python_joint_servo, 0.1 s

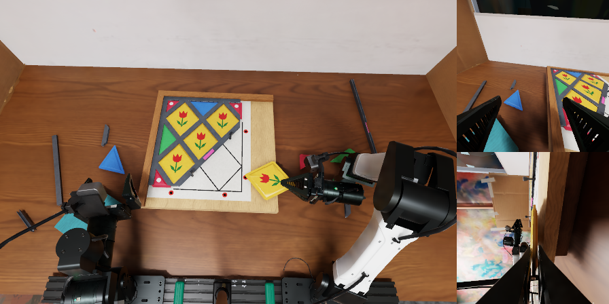R joints -17 122 55 -76 -80 -55, 268 -167 93, 18 98 -10, 1 -10 -99, 9. L joints 6 1 1 -8 0 -3, 241 278 173, 98 12 -13, 13 -99 5, 91. Camera 48 -1 751, 43 -1 -90, 1 -100 2
right.servo_j([-0.303, 2.132, 0.967, -1.332, -1.388, -0.956])
right.gripper.move(0.009)
left.servo_j([0.102, 0.026, 0.025, -0.139, 0.000, -0.054])
left.gripper.move(0.091)

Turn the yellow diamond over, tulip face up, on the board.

right.servo_j([-0.303, 2.168, 0.964, -1.366, -1.402, -0.985])
right.gripper.move(0.000)
